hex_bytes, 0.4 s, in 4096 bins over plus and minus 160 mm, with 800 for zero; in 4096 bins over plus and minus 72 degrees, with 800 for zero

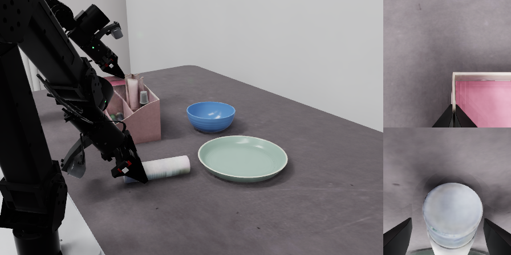R -106 390 662, 55 82 17, -30 0 95, 61. L -214 304 1086, 59 77 24, 38 0 -92, 2. Camera 415, 0 40 92, 100 0 0

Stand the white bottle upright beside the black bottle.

8057FC7F77F68047F9B3D800800800800800800FFF
